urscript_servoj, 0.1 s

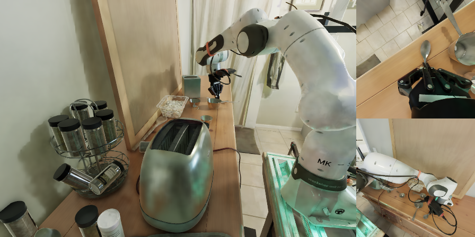R joints -51 51 -10 -66 0 103 -28, 359 -605 16, -22 13 -97, 50 87 0, 6. Camera 271 510 419, 27 -85 -44, -95 -30 -2
servoj([-0.8895, 0.8870, -0.1699, -1.1459, 0.0020, 1.8021, -0.4810])
rq_move(237)

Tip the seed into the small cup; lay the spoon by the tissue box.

servoj([-0.8878, 0.8803, -0.1707, -1.1618, 0.0009, 1.8113, -0.4799])
rq_move(179)
